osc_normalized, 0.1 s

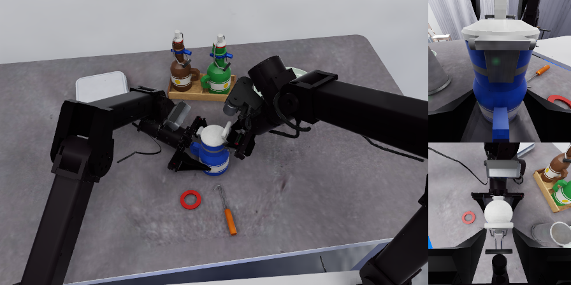R 334 -68 140, 30 51 -81, 88 -48 2, 50. L 356 -26 36, -45 -84 -29, -88 47 0, 74. Camera -117 14 717, 60 -6 -80, -10 -100 0

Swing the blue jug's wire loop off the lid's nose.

[-0.003, -0.001, 0.001, 0.004, 0.000, -0.003, 0.24, 0.004, 0.003, 0.000, 0.000, 0.000, 0.000, 0.26]
